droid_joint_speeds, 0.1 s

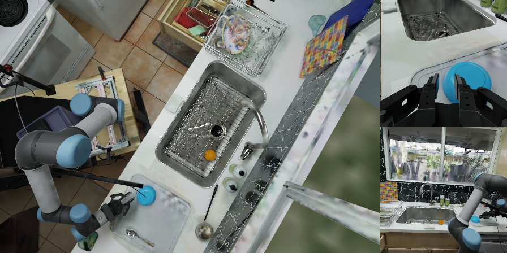R joints -293 -60 99 -85 -52 -148, 88 -530 338, 78 26 -57, 33 -95 1, 24. Camera 474 -352 1576, 3 9 -100, 96 -26 0

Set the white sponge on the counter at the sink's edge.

[0.47, -0.18, -0.20, -0.20, 0.01, 0.50, 0.72]
